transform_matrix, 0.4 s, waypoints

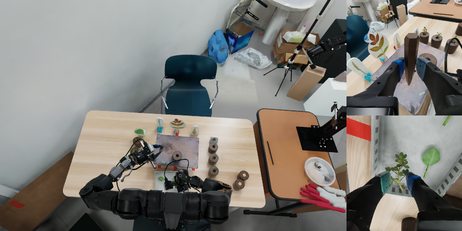R 174 -46 34, 0 0 -100, 95 31 0, 21. L 312 73 260, 55 -79 -27, -83 -54 -13, 17. Camera -124 15 1309, 52 0 -85, 4 -100 2
right matrix: -0.308 0.951 -0.002 0.174 0.951 0.308 -0.002 -0.046 -0.002 -0.002 -1.000 0.034; gripper: 0.021
left matrix: 0.042 -0.831 0.554 0.312 -0.293 -0.541 -0.789 0.073 0.955 -0.129 -0.266 0.260; gripper: 0.017

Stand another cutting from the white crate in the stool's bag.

right matrix: -0.155 0.984 0.090 0.200 0.929 0.114 0.352 -0.045 0.336 0.138 -0.931 0.125; gripper: 0.018
left matrix: 0.042 -0.832 0.554 0.312 -0.293 -0.540 -0.789 0.072 0.955 -0.129 -0.266 0.260; gripper: 0.000
